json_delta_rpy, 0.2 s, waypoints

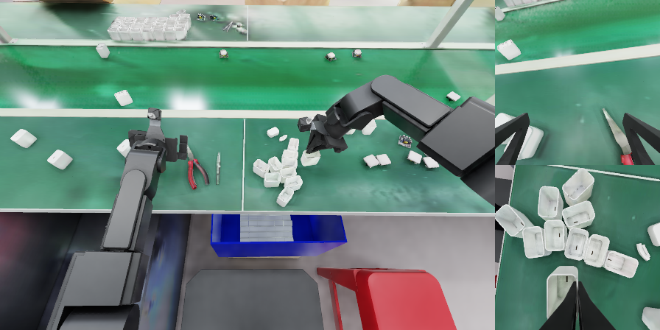R 563 -156 95, -8 42 -90, 99 15 -2, 2. L 605 264 101, 83 8 -55, -2 -99 -16, 99. Base. Camera 216 26 621, 49 -1 -87, 0 -100 0

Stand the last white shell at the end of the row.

{"right": {"position": {"x": 3.0, "y": -1.9, "z": 3.7}, "rotation": {"roll": 0.0, "pitch": -0.4, "yaw": -0.1}, "grip": 0.00}, "left": {"position": {"x": -0.1, "y": 0.1, "z": -0.1}}, "base": {"forward": -0.1, "left": 0.0, "turn_left": 0.0}}
